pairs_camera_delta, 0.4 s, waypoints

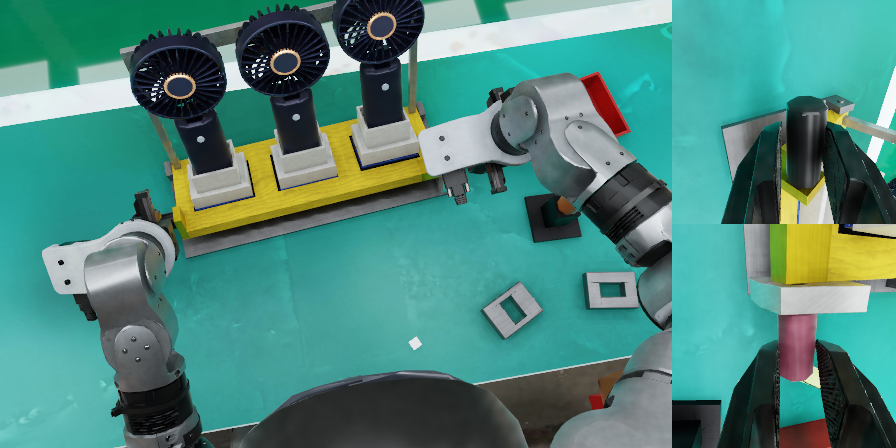R 153 -75 726, -20 13 97, -25 -97 8, 18. L -202 1 692, -14 -26 95, -21 -93 -29, 19. Camera 731, 0 -25 -97

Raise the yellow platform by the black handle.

R: position x=+0 y=+0 z=+0 grip=+17 | L: position x=+0 y=+0 z=+0 rotation rx=+0.1 ry=+0.3 rz=-0.1 grip=+30
